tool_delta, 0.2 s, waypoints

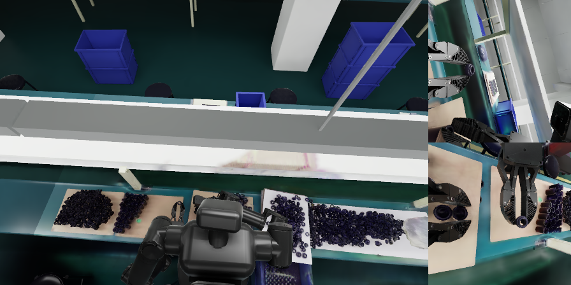R -94 1436 357, -57 82 4, 6 0 100, 28. L -202 1395 374, 4 2 100, 96 26 -4, 22. Camera 1545, 1 86 51, 100 -1 0

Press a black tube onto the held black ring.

R508500491500500500489 L500500500500500500495
